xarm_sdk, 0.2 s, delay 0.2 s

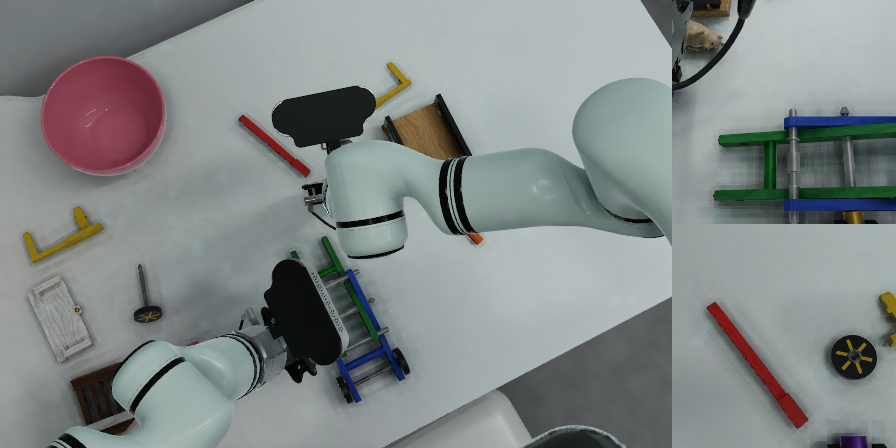R 410 -96 19, 33 -10 -94, -27 -96 0, 21. L 270 22 27, 7 -36 -93, -100 2 -9, 11. Camera 171 35 949, 21 -11 -97, -47 -88 0
right.set_servo_cartesian([410.5, -95.8, 19.3, 179.8, -20.0, -15.7])
right.set_gripper_position(292)
left.set_servo_cartesian([269.6, 21.7, 27.3, -174.7, -21.2, -93.0])
left.set_gripper_position(154)

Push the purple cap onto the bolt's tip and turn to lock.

right.set_servo_cartesian([412.0, -96.6, 13.1, 179.7, -20.0, -15.6])
right.set_gripper_position(284)
left.set_servo_cartesian([269.6, 21.7, 27.3, -174.6, -21.2, -93.0])
left.set_gripper_position(0)
